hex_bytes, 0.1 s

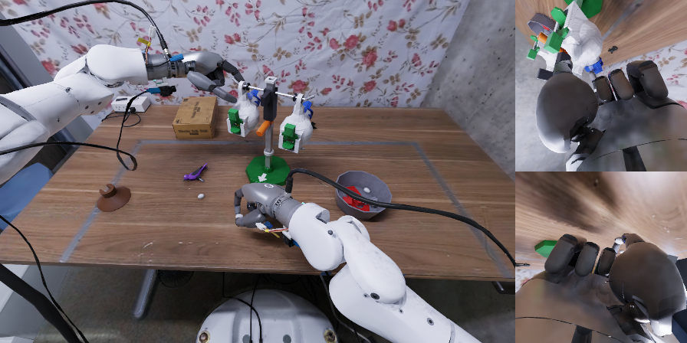R -59 490 309, -48 88 2, 0 2 -100, 10, tips -36 -151 231, -36 -170 232, -13 -138 139, 5 -143 129, 24 -148 124. L -60 288 548, 65 71 -25, 36 -1 93, 41, tips -60 142 226, -58 193 226, -25 148 130, -6 152 122, 13 163 111. Camera 538, -1 73 69, 100 1 0

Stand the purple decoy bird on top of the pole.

8E87C07557EF8167B8FC48008008008008008008008008008008008008008008008617EC7D77CC8447E08AE800800800800800800800800800800800800800800800
